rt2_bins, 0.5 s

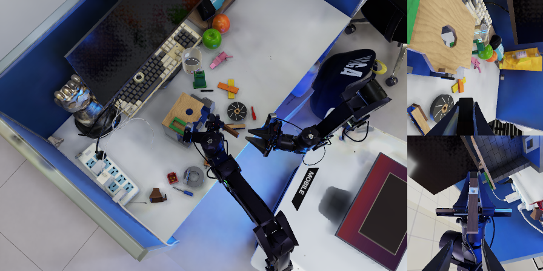R 298 -19 184, 94 34 8, -9 47 -88, 31. L 443 -11 166, 54 -72 -44, 9 -47 88, 15. Camera 269 337 1332, 14 -23 -96, -86 -50 0

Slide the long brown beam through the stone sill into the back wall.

0 128 130 127 129 128 128 166 128 128 128 128 128 128 255
